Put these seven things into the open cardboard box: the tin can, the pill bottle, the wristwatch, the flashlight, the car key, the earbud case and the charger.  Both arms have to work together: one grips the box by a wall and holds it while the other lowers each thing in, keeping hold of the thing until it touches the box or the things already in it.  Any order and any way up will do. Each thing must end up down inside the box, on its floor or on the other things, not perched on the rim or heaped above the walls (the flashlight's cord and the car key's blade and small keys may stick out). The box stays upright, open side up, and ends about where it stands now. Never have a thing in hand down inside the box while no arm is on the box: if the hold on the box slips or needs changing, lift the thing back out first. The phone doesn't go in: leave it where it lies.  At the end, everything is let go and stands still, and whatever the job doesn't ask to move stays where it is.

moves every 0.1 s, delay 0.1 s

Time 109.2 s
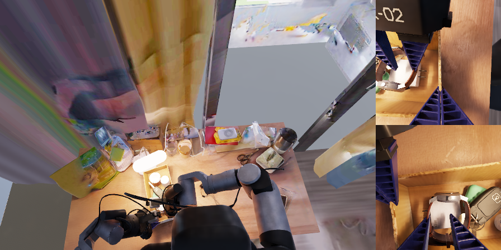C560 R464798307452588492483500599033e553703312 L463795290561576520531500405003e391715223

R501507499
R501506498500500500516
R501505498500499500516
R501503498500499500509
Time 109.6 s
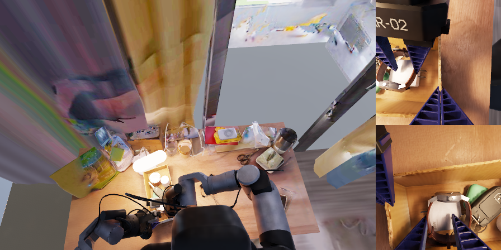C560 R464799307452587492483500599043e553704311 L463795290561576520531500405003e391715223

R500502499
R501502499
R501502498
R501495498
R500488499
R499478501
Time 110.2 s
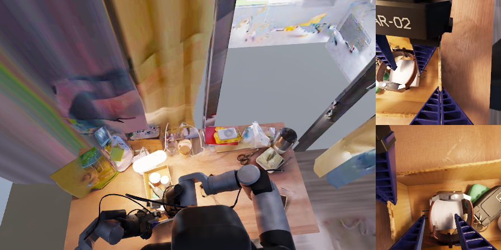C560 R464798307452587492483500599047e553703312 L463795290561576520531500405003e391715223

R500473500
R499482499
R499495499
hold
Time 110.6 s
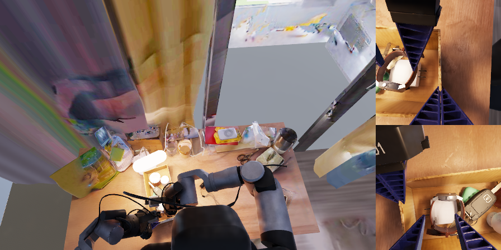C560 R464790307452587492483500599047e555698313 L463795290561576520531500405003e391715223

hold
R503491501500504499500
R506482503500508499500
R508485508501512501500
R512494510500516501500
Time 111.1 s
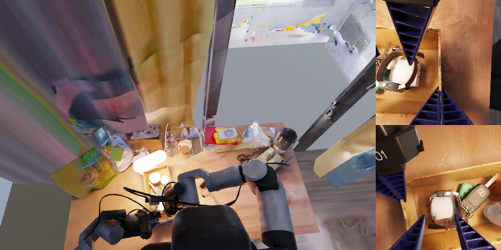C560 R466786308452588496492500600047e557696314 L463795290561576520531500405003e391715223

R515499508499518500500
R514500508500518500500
R514501508500518500500
R515501508500518500500
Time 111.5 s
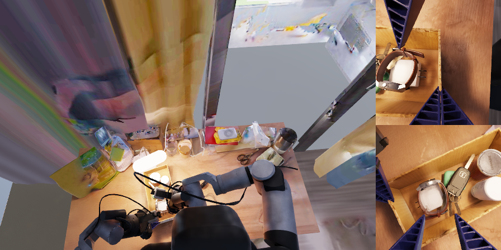C560 R472785313453587510520500598047e563697313 L463795290561576520531500405003e391715223

R514501509500518500500
R514501509500518500500
R514501509500518500500
R514501509499518500500
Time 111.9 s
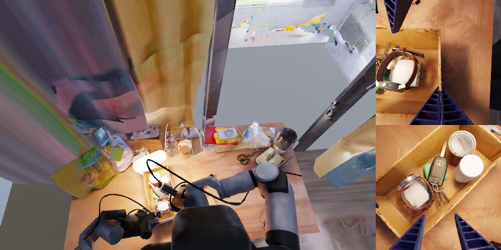C560 R478786317457587523546499589047e566701312 L463795290561576520531500405003e391715223

R514501509499518500500
R514501510500519500500
R514502509500518500500
R513502508500518501500
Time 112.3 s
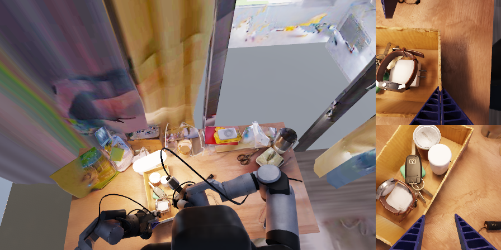C560 R485786322466588534569500572047e568704311 L463795290561576520531500405003e391715223

R513502508500518501500
R513503508500518500500
R513504509500518500494
R513505509500518500494
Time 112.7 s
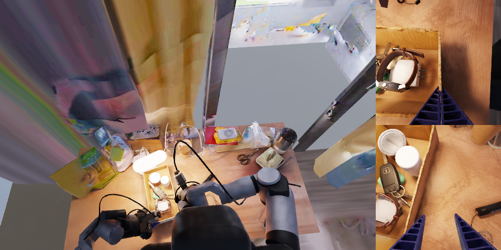C560 R491787325476587542587500550046e568708309 L463795290561576520531500405003e391715223

R514505509500519500495
R514505509500519500500
R514506510500519500500
R513506510500519500500
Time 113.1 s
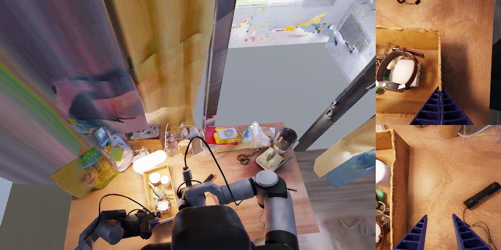C560 R497789329488587547597500524041e567712308 L463795290561576520531500405003e391715223

R513506509500519500500
R514506509500518500500
R514506509499518500495
R514506510500519500495
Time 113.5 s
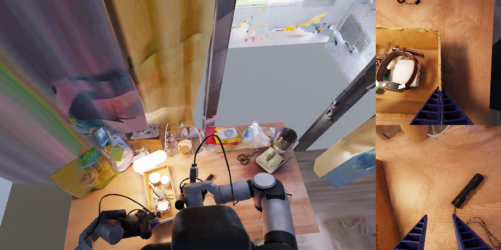C560 R504791333502587549600500496040e565715306 L463795290561576520531500405003e391715223

R514506510500519500495
R514506509500519500500
R514506509500519500500
R514507508499519500500
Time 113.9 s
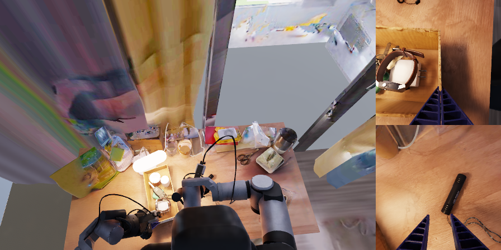C560 R510793337515587547595501468034e563717305 L463795290561576520531500405003e391715223

R509504505499511500500e494495503
R507503504500509500500e495493505
R509503507501511499500
R509504506500511499500
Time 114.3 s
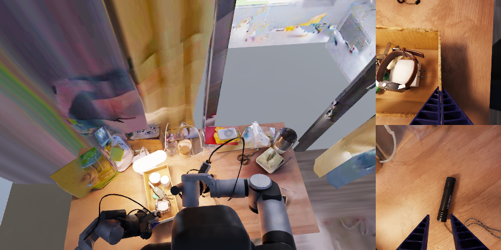C560 R514795340523587542587501451034e561716305 L463795290561576520531500405003e391715223

R504502503500507500500
R504502502500506500500
R504503502499506500500e496493504
R505503503499507500500e496491505
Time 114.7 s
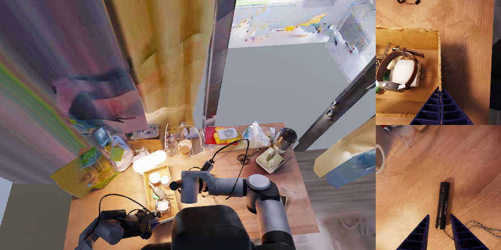C560 R516796341528588539581500441034e559716305 L463795290561576520531500405003e391715223

R507501506501506499500
R507503504500507499500
R504502502500505500500
hold
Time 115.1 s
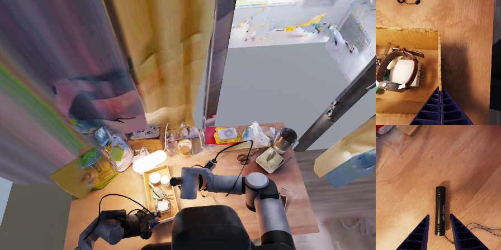C560 R519797342532587536575500434034e558714307 L463795290561576520531500405003e391715223

Re499495503
Re499495503
hold
hold
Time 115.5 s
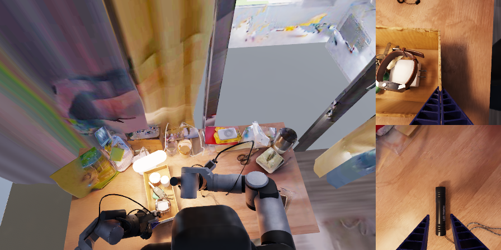C560 R519797342532588536574500433034e558713307 L463795290561576520531500405003e391715223

hold
R503512502500502500500
R505523503500504500500
R505527501500503499500
R502525500
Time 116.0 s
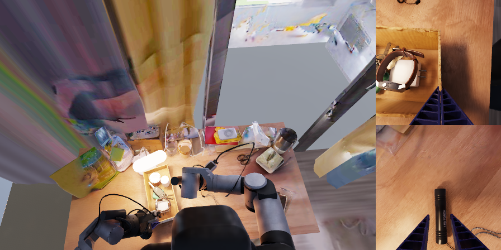C560 R520802343533587535572501431034e557715306 L463795290561576520531500405003e391715223

R501515499499500500466
R501505498499500500466
R499501499500500500480
R500501499500500500480
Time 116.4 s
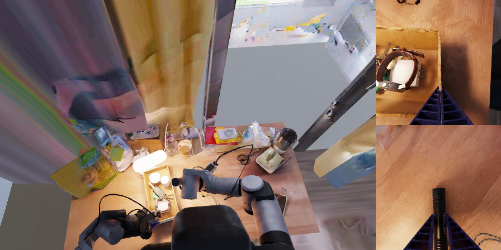C560 R520807343533588535572500430021e556717305 L463795290561576520531500405003e391715223

R500500499500500500480
R500490499
R500479500
R498469502
R498466501
R498480501e502485508
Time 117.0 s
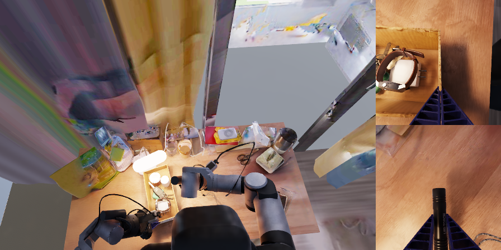C560 R520798343534587535572500430021e558714307 L463795290561576520531500405003e391715223

R498494500e499491505
hold
hold
hold
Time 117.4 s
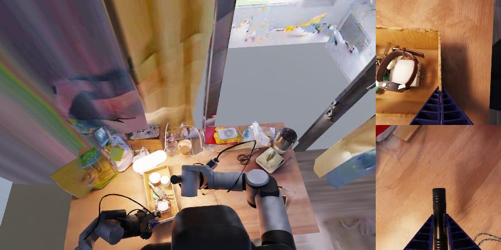C560 R520795343533588535572500430021e558710309 L463795290561576520531500405003e391715223

hold
R493498497500494500507
R486496494500487500500
R481495491500483500500
R480495490500482500500
R479495490500481500500
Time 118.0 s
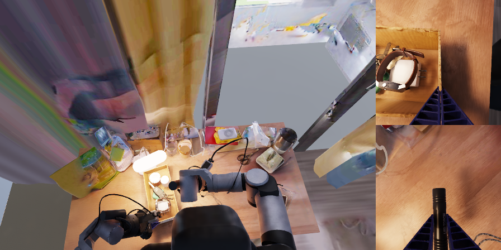C560 R514793340527588540583500445021e558709309 L463795290561576520531500405003e391715223

R479494490500481500500e495489505
R479494490501481500500e494488505
R479494490501481500500
R479495489500481500500
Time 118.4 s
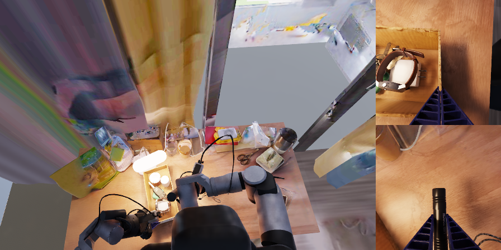C560 R505791337515587546595500470021e556706311 L463795290561576520531500405003e391715223

R478494490500481500500
R478494489500481500500
R478495489500481500500
R478495488500481500500
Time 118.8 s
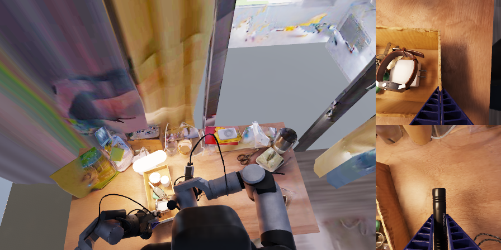C560 R497789333502588548600500497021e555703312 L463795290561576520531500405003e391715223

R478494489501482500500
R478494489501482501500
R478495488500481501500
R479495489500481500500
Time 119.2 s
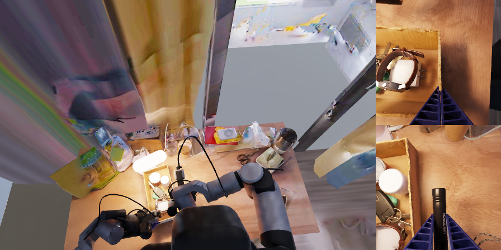C560 R487787328488587547597500525021e554701312 L463795290561576520531500405003e391715223

R479495490500482500500
R479496490500482500500
R478496490500481500500
R478498492500481500500
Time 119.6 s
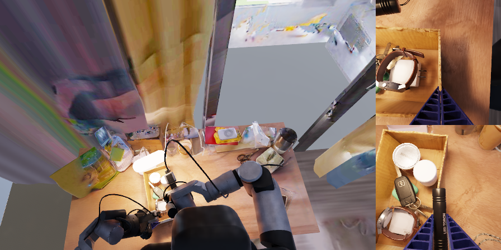C560 R479785324476587542586500550021e552698313 L463795290561576520531500405003e391715223

R478499494500482500500
R478502497500482500500
R477504500500482500500
R478507504500483500500e494503498
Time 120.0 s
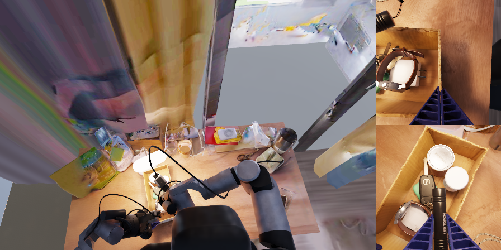C560 R469785322465588533569500573021e550696313 L463795290561576520531500405003e391715223

R477509507500482501500e493504497
R479513507500484501500
R481516508500486500500
R488518505500492500500
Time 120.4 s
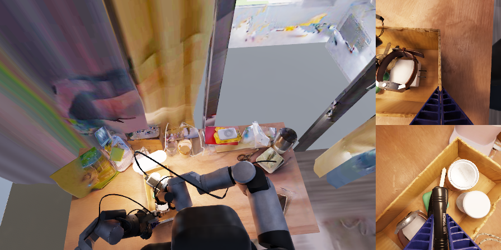C560 R460790324457587523547500588021e547697312 L463795290561576520531500405003e391715223

R495517505501497500500
R499516500
R499512500
R499508500
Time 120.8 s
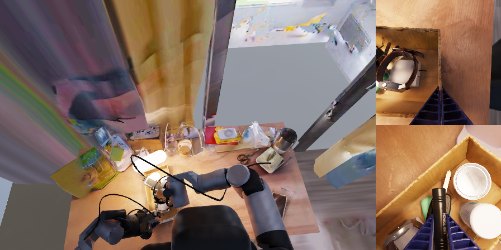C560 R458796326456587521543500590021e544700311 L463795290561576520531500405003e391715223

R499506499
R501505498500500500514
R502505498499500499510
R500501499499500500505
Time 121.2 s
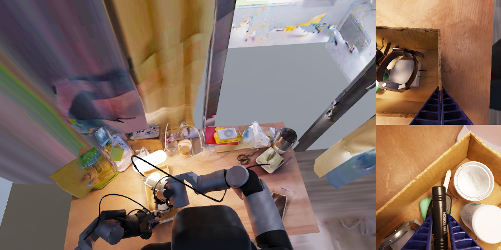C560 R458797326456587521543500590028e543701310 L463795290561576520531500405003e391715223

hold
hold
hold
R500495499
R500488499
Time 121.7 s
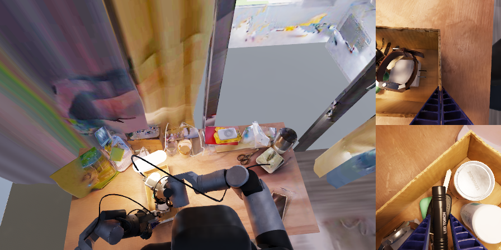C560 R458797326456588520543500590031e544701311 L463795290561576520531500405003e391715223

R501485499
R503486499
R509488497
R514488496
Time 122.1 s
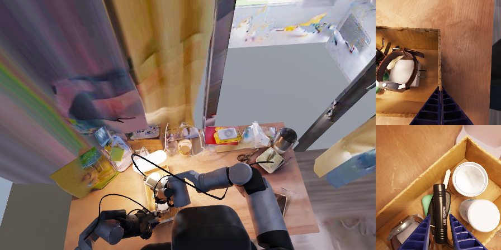C560 R460792325456588520543501590031e546698312 L463795290561576520531500405003e391715223

R509493497e511500502
R501497499e504503500
hold
hold
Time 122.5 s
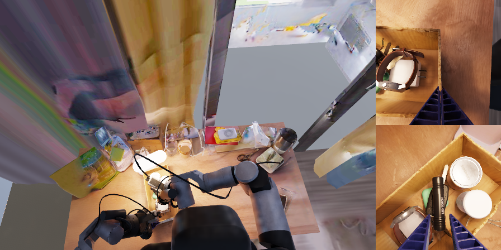C560 R463790324456587520543500590031e550697313 L463795290561576520531500405003e391715223

hold
R509495500 L500500500500500500517
R518492500 L500500500500500500517
R526489503 L500500500500500500523
R530487504 L500500500500500500513e495494506
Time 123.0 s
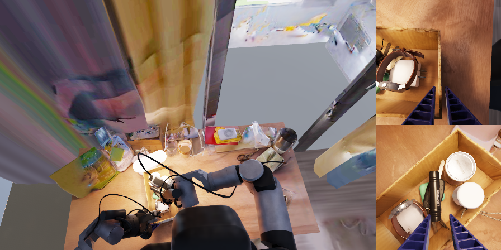C560 R468788324456587520543500590031e555695314 L463795290561576520531500405020e391714224

R524489504 L500500500500500500506e494492507
R524489502501500500516 L494494498
R529487503500500500516 L490487496
R523491504500500500509 L490489498
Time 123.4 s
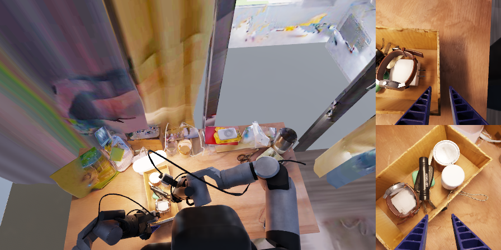C560 R479783326456587521543500590042e566691315 L462793289562576520531499405029e389711225

R523491503500499500521 L489488498500499501500
R528489503500499500520 L485484497500498500500e489470499
R524491504500500499511 L487487498e490473500
R519492501500500500505 L485490499501494500523
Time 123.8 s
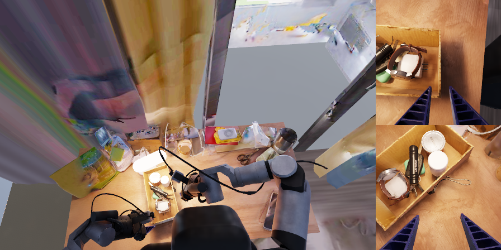C560 R490779327456587521543500590066e577686313 L457787288562576521533499405029e385702224

R519492502 L484489500501489500523
R518494503 L484491499500490500513
R511496500 L490494499501494500500
R505498500 L491495500501494500518
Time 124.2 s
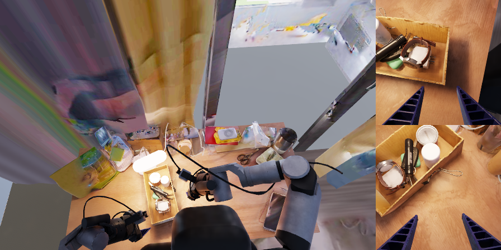C560 R497776328456587521543500590070e583682312 L451783288559576529544500410052e384693220

L491494500500494499518
L492495500500495499510e498485499
L493496500501496500500e498487500
L494497499
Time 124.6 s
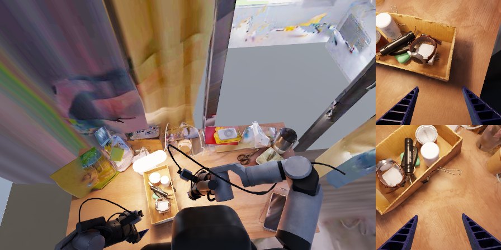C560 R498776328456587521543500590070e584682311 L448781289557575534551500414069e383688219

L495497500500497500500
L495497501500497500500
L495497500500497500500
L495498501
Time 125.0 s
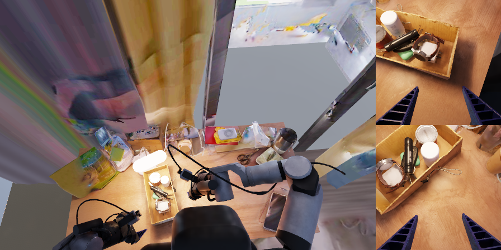C560 R498776328456587521543500590070e584682311 L446780288556574536555500416069e383685218

L497499500
hold
hold
hold
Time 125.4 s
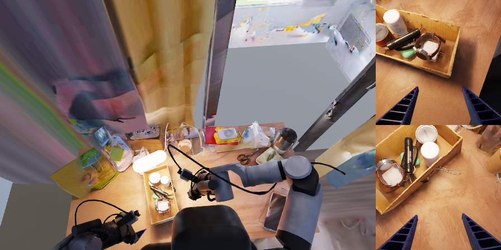C560 R498776328456587521543500590070e584682311 L446779288556574537556499417069e383684217

hold
hold
hold
hold
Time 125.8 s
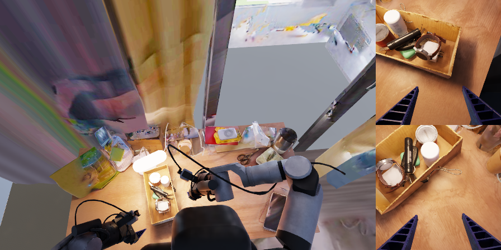C560 R498776328456587521543500590070e584682311 L446779288556574537555500417069e383684217

hold
hold
hold
hold
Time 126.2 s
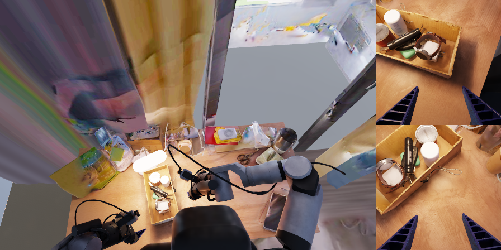C560 R498776328456587521543500590070e584682311 L445779288556574537555500417069e383684217

hold
hold
hold
hold
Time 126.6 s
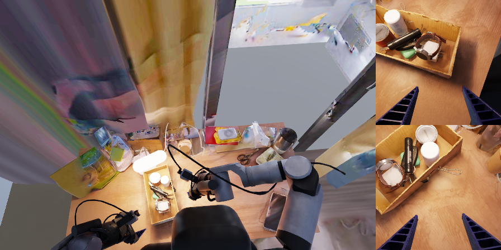C560 R498776328456587521543500590070e584682311 L445779288556574537555500417069e383684217

done
